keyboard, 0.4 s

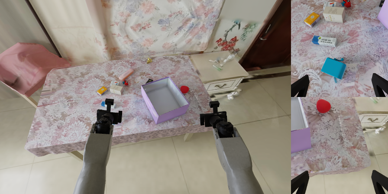R 364 739 423, 10 64 77, 99 -16 0, 89. L -214 736 441, -6 64 77, 99 13 -4, 89. Base. Camera 936, -1 80 60, 100 2 0

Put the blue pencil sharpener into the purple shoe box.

R> x1 B 17 -9 0.0
